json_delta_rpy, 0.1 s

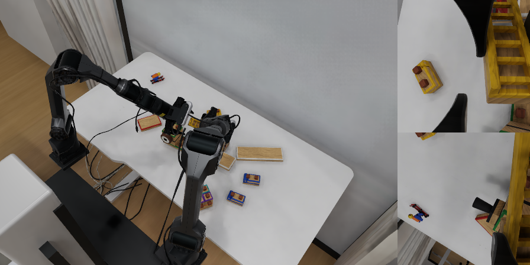R 373 -32 173, 24 62 -75, -85 -24 -47, 31. L 339 15 186, 53 -32 -78, -84 -26 -47, 81. Camera -242 -561 1182, 46 40 -79, 66 -75 0

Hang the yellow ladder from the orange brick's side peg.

{"right": {"position": {"x": 9.4, "y": -23.9, "z": 12.8}, "rotation": {"roll": -1.6, "pitch": -1.4, "yaw": -3.2}, "grip": 0.00}, "left": {"position": {"x": -6.6, "y": -1.4, "z": 9.0}, "rotation": {"roll": 1.1, "pitch": 0.6, "yaw": -0.6}, "grip": 0.86}}
